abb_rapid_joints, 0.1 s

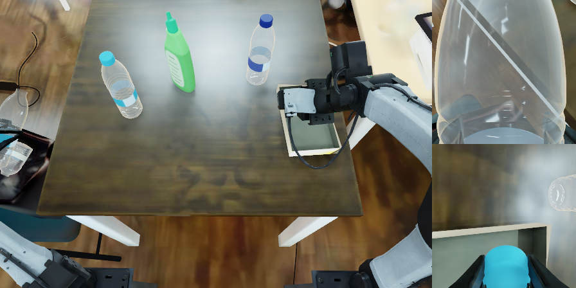R joints 10 102 73 -32 -18 -87, 415 -186 101, 40 39 -83, 88 9 46, 32. L joints 50 136 107 -67 51 86, 375 560 49, 55 -55 -63, -59 -79 17, 60. Camera -3 7 749, 43 1 -90, 1 -100 -1
T_ROB_R: MoveAbsJ [9.5,101.8,72.9,-32.3,-18.5,-86.7], vmax, fine, tool0;
T_ROB_R: g_MoveTo 31.5;
T_ROB_L: MoveAbsJ [50.3,136.2,106.7,-67.4,50.9,86.3], vmax, fine, tool0;
T_ROB_L: g_MoveTo 59.7;

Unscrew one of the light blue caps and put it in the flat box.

T_ROB_R: MoveAbsJ [7.0,105.9,79.6,-43.3,-12.6,-89.0], vmax, fine, tool0;
T_ROB_R: g_MoveTo 20.8;
T_ROB_L: MoveAbsJ [52.6,141.6,106.7,-64.9,52.6,84.9], vmax, fine, tool0;
T_ROB_L: g_MoveTo 49.7;
